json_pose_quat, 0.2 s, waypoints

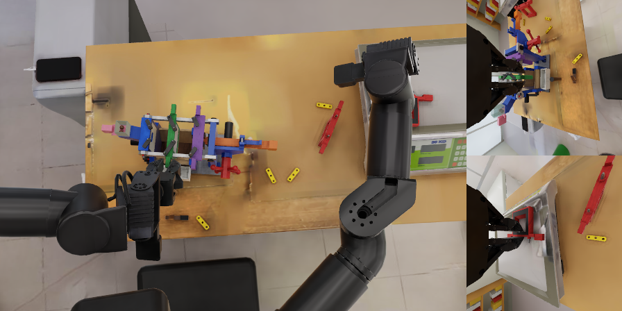R 543 -642 133, -6 -50 -87, 99 -12 0, 13. L 389 -43 194, 49 -6 -87, 13 99 0, 20. Camera 206 -187 1113, 21 -1 -98, -6 -100 0
{"right": {"position": [0.543, -0.642, 0.133], "rotation": [0.170, 0.724, 0.640, -0.194], "gripper": 0.013}, "left": {"position": [0.389, -0.043, 0.194], "rotation": [0.257, 0.063, 0.964, -0.014], "gripper": 0.020}}

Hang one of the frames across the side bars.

{"right": {"position": [0.542, -0.642, 0.156], "rotation": [0.170, 0.724, 0.640, -0.193], "gripper": 0.000}, "left": {"position": [0.377, -0.042, 0.217], "rotation": [0.257, 0.062, 0.964, -0.017], "gripper": 0.021}}
